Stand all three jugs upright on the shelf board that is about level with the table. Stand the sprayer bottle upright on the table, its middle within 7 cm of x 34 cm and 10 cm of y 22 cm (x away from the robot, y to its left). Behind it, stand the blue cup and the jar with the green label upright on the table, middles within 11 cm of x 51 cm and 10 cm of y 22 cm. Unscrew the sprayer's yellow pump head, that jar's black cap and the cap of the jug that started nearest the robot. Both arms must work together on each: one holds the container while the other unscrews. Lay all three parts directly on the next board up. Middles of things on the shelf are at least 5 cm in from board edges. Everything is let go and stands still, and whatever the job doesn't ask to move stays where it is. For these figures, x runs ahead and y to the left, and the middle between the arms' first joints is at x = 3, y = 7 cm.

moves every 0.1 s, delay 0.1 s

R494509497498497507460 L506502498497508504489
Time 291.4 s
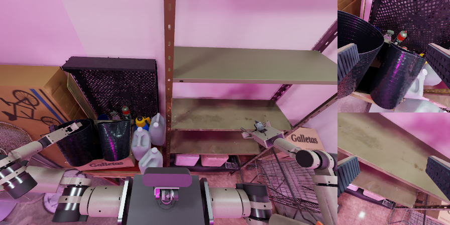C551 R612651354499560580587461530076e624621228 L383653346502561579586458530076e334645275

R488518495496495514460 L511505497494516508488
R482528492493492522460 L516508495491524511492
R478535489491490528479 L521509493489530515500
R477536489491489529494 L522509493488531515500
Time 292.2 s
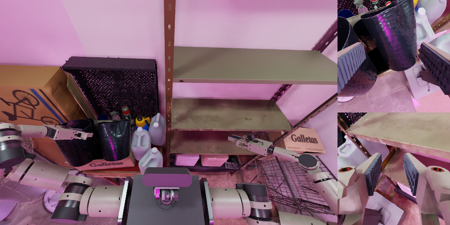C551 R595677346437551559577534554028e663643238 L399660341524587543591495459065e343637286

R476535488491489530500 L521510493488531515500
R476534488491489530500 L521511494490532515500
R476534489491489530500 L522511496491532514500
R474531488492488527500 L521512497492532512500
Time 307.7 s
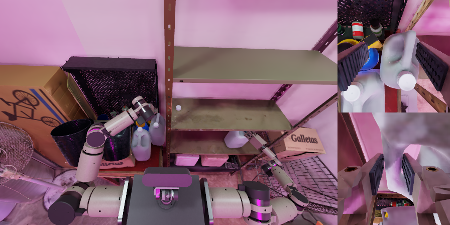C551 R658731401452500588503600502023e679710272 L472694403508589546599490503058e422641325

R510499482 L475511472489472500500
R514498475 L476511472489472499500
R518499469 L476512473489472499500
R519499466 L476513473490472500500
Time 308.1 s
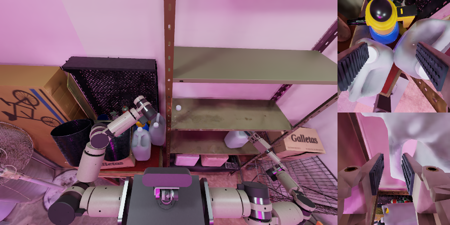C551 R663730392452500587503600502023e680705267 L461700390491596528588494548058e426642324

R515500475 L483509480493480500500
R510501484 L489505488495488500500
R504501492 L495503494498494500500
R501501498
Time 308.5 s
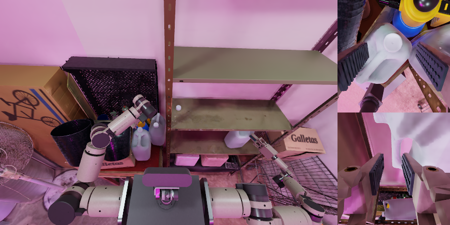C551 R668729382452500588503600502023e682699261 L454703382485598515572500570058e426643325

hold
hold
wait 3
R485498496502498498500 L500507501
R471496491505496495500 L500515501
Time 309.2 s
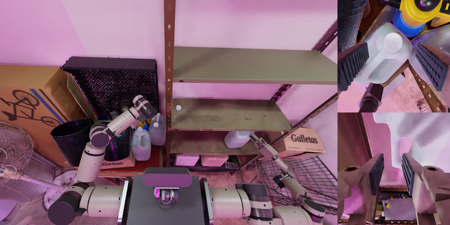C551 R667729381451500587504600502023e682698261 L454704382485598515571500570058e425643325

R457494486507494493500 L498522501
R444493483509492492500 L497527502
R441493482510491491500 L497525502
R442493482510491490500 L496522502
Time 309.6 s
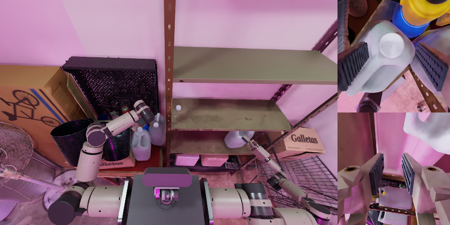C551 R646726375442495581515598516023e682694258 L453714383485598516571499570058e420643327

R443495483511490490500 L497516502
R443496483512490490500 L498510501
R444499483514490489540 L499505501499500500460
R444502483515489488540 L500501500499500500460
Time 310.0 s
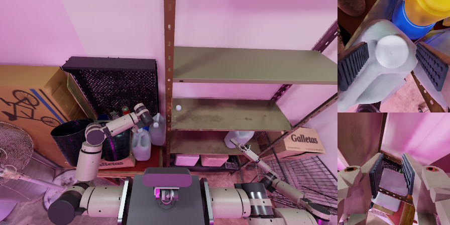C551 R620725368429493570527589537029e682696258 L452720384485598515571500570053e418644329

R445504485516488488531 L500500500500500500460
R446506485517488487513 L500500500500500500463
R447507486519488486500 L500500500500500500463
R446509485519487486500 L500500500500500500463
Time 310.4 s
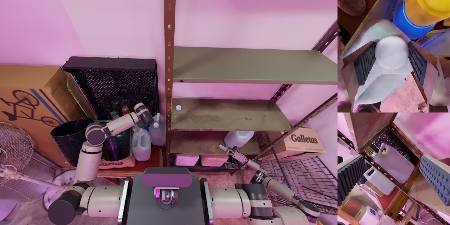C551 R595728360416493554534569563065e680706262 L452720384485598515571500570039e418644329

R446509486519487486500 L500496500
R447509486519487486500 L500492500
R447509485519487486500 L500493500
R447510485519487486500 L500494500
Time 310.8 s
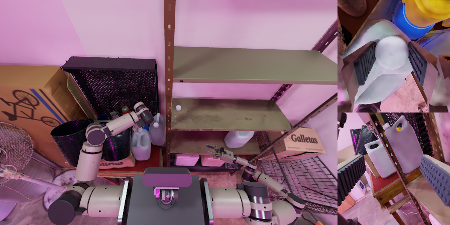C551 R571733354406501534532539586065e677716271 L452718384485598515571500571039e419644329

R461506490514491490500 L500496500
R476503494509494494500
R489502497505497497500
R498499500
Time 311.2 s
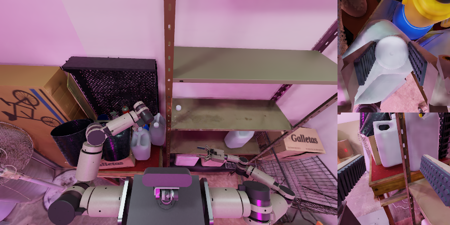C551 R556736350403509523524518595065e673720281 L452717384485598515571500570039e419644328

hold
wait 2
R490498500 L503500491500497500490
R480495500501502500500 L506500482500494500490
R470492500501503499500 L511500473501496500490
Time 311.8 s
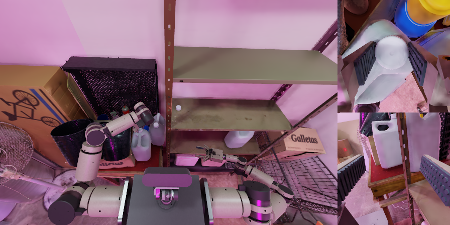C551 R553735350403509524525517595065e672721283 L453717381485598514569500573039e419642327

R462491500501503499500 L515500466
R460489499502503499500 L517499465500505500490
R460489499503503499500 L519500467500510500490
R459489499503503499500 L515503475500508500490
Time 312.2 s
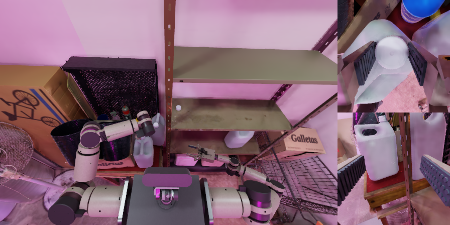C551 R537731351405511530531514594065e666725292 L460717366486598515571500570039e418636322

R459489499502503498500 L511506483500506500490
R459489498502503499500 L505506492500503500490
R459489498502503499500 L500506498
R459489498502503499500e464491545 L500503500500500500523
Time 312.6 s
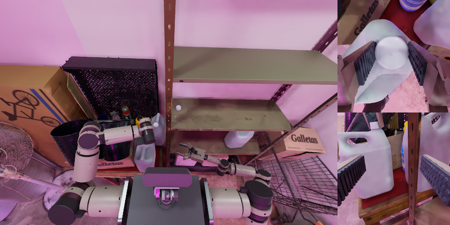C551 R519727352408512537538510592066e655727308 L464720360487598516576500565038e419634320

R459490497502502499500e458493541 L500501500500500500523
R459489498502503498500 L500501500500500500520
R459489498502503498500
R458489498503502499500e447507517 L501490499
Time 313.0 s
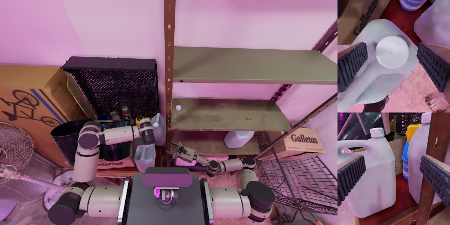C551 R502723352411513543544506590066e636725325 L464720360487598516576500565060e419634320

R459490499503503499500e445512509 L502481497
R459490498501503499500 L505475498500503500500e502499498
R459489498502503498500 L507470500500507500500e503500498
R471491498502502499500e460508496 L510478509500517500500
